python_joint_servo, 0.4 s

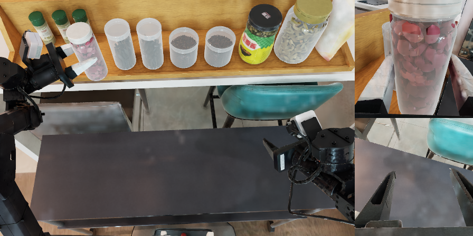R joints 22 75 -49 12 1 1, 278 -214 136, 75 32 -58, 39 -92 -1, 68. L joints 8 121 -66 -67 -66 -19, 462 242 215, 50 -86 11, -86 -50 8, 57. Camera 6 15 776, 45 1 -89, 2 -100 -1
right.servo_j([0.380, 1.306, -0.858, 0.204, 0.020, 0.013])
right.gripper.move(0.068)
left.servo_j([0.147, 2.117, -1.150, -1.168, -1.159, -0.339])
left.gripper.move(0.057)

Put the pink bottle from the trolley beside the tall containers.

right.servo_j([0.377, 1.306, -0.857, 0.204, 0.020, 0.012])
right.gripper.move(0.069)
left.servo_j([0.088, 2.157, -1.179, -1.051, -0.725, -0.124])
left.gripper.move(0.016)
